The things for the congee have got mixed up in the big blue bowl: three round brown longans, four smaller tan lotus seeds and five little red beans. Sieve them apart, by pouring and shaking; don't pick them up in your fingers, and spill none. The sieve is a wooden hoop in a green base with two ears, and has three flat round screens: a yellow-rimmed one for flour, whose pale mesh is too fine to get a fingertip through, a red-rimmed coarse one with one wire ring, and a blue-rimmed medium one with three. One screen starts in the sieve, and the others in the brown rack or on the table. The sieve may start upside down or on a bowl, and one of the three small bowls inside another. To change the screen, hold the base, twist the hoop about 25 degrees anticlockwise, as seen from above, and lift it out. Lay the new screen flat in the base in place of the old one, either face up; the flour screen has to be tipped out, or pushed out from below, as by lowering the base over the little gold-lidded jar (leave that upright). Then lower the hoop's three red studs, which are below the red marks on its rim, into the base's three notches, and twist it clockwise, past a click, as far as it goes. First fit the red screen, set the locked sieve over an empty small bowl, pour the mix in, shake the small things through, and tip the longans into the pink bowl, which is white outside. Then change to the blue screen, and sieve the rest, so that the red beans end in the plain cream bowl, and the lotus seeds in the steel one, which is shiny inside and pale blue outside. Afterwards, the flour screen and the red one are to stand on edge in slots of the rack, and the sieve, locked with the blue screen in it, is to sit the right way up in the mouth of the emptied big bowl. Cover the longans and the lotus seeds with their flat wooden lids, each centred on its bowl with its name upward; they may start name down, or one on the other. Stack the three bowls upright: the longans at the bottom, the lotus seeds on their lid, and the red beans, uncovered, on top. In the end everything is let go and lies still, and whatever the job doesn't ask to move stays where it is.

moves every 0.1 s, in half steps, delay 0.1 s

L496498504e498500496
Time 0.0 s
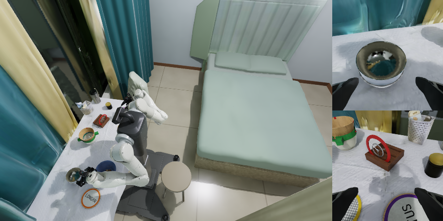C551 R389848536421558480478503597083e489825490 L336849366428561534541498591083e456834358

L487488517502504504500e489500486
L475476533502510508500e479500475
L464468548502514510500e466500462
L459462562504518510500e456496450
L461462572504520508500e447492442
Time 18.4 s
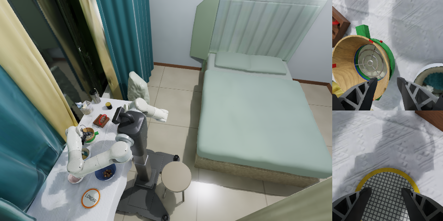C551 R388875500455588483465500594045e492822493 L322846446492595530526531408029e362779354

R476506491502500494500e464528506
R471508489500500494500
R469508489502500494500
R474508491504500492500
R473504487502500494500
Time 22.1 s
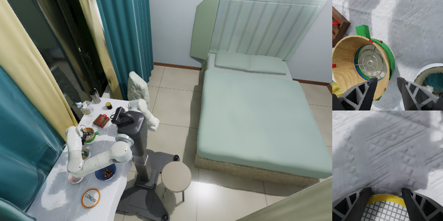C551 R380884498468594488465500594045e472836479 L323846446492595530526531408029e362779354

R522498509
R524500509
R529500511
R531498511
R522498509
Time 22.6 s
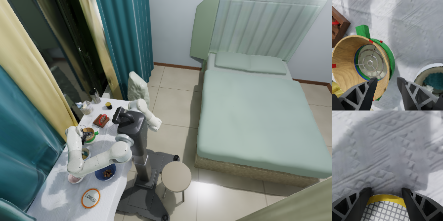C551 R386884500468594488465500594045e477834478 L323846446492595530526531408029e362779354

R520500509e522488509
R525500511e527484511
R531500515
R531498515
R522500509
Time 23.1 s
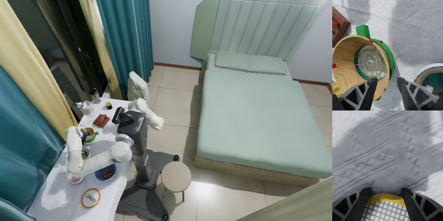C551 R391884502468594488465500594045e482831478 L323846446492595530526531408029e362779354

R520500507
R520498509e525484513
R523498511e527480519
R523500511
R520500507
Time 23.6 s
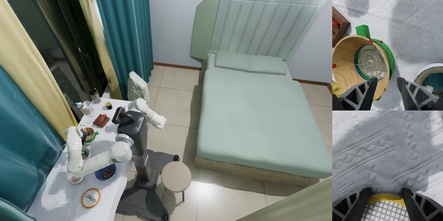C551 R396884504468594488465500594045e487828479 L323846446492595530526531408029e362779354

R518500507
R514500505e517488511
R512500505e517486515
R514500505
R512500505
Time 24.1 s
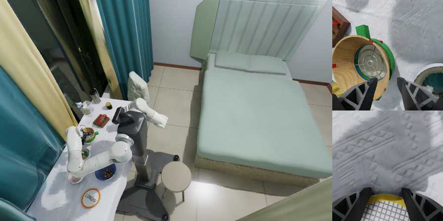C551 R400884505468594488465500594045e491825479 L323846446492595530526531408029e362779354

R512500505
R510500506
R510500504e512490509
R508500504e513488513
R510500504
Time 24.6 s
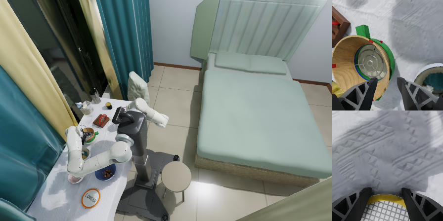C551 R402884506467594488465500594045e493823480 L323846446492595530526531408029e362779354

R510500504
R510500504
R508500504
R508500504
R508500504
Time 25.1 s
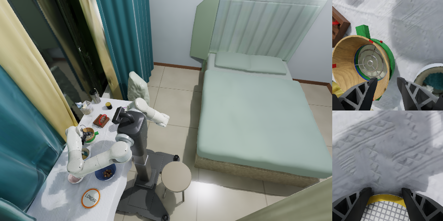C551 R404884506468594488465500594045e494822480 L323846446492595530526531408029e362779354

R510500504e510490510
R510500504e510488510
R508500504
R504500504
hold
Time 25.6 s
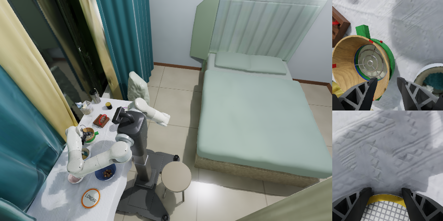C551 R405884507468594488465500594045e496820481 L323846446492595530526531408029e362779354

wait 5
R498488498
R494476496
R488468497
R488470499
R502482496502496504500
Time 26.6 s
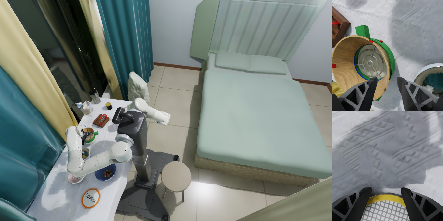C551 R405880506469594488465501594045e497819482 L323846446492595530526531408029e362779354

R516492491502492508500
R525498485502490510500
R527498487502490510500e535460468
R527498485502492508500e533458470
R524500489502494506500
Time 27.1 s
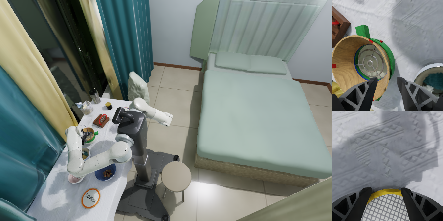C551 R409879504463592488458495591045e502814476 L323846446492595530526531408029e362779354

R521498487502492508500
R524498489504492508500
R527498487502492508500
R527498487502490510500
R528500489504490508500
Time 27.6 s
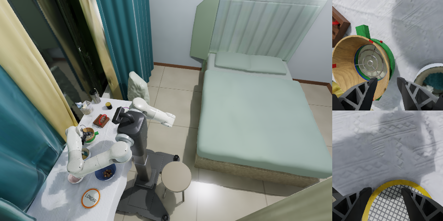C551 R415878501457589487451489587045e507805469 L323846446492595530526531408029e362779354

R522500489502494506500
R520498491502494508500
R524498491506492510500
R532502491508490508500
R532502489506490508500e500470454
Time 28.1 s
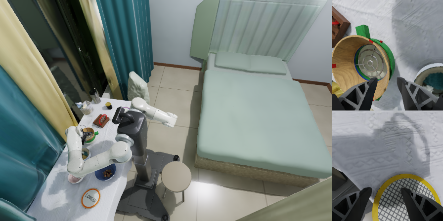C551 R421878499451587488445481582045e510796461 L323846446492595530526531408029e362779354

R522502491504494506500e494486460
R520502497508494508500
R524500497515488513500
R530502495515488511500
R530502499519488513500
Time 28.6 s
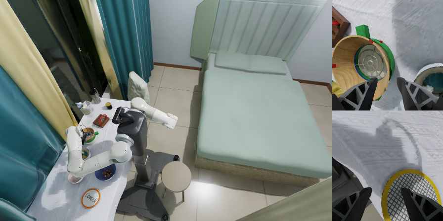C551 R427878498445583491440468573045e510789453 L323846446492595530526531408029e362779354

R526502503525488515500e486474455
R520504499514494509500e488486466
R514502503516494509500
R512500509525490513500
R512504503514494509500
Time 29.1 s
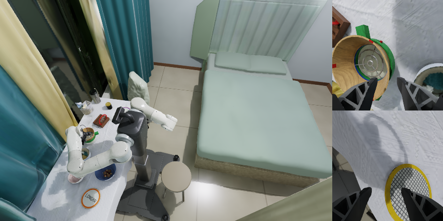C551 R432879500437577500438449559045e508783445 L323846446492595530526531408029e362779354

R508504506514496507500
R506500510521494511500
R508500510519494511500e502490500
R508502510516496509500e511486514
R508502506516494507500
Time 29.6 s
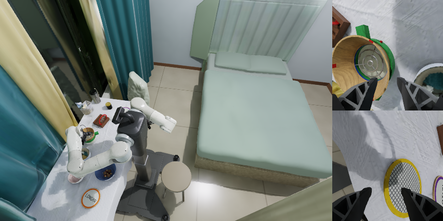C551 R435879503430571509440435546045e506782441 L323846446492595530526531408029e362779354

R508502504516494507500
R506502504512496507500
R504502504510496508500e509496514
R500500504510496508500e511494518
R504502502510496506500
